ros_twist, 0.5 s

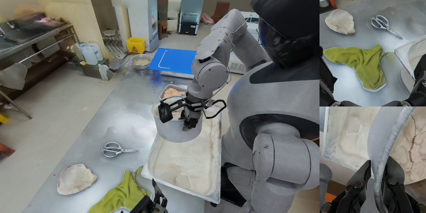R 270 186 313, 8 22 -97, 48 -87 -15, 10. L 352 449 234, 89 -36 -29, -37 -93 2, 121. Camera 252 495 773, 25 -62 -75, -93 -38 0

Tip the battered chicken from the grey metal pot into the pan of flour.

right_twist: {linear: {x: -0.110, y: 0.121, z: 0.031}, angular: {x: 0.54, y: 0.31, z: -0.28}}
right_gripper: {position: 0.000}
left_twist: {linear: {x: 0.000, y: 0.000, z: 0.000}, angular: {x: 0.00, y: 0.00, z: 0.00}}
left_gripper: {position: 0.121}
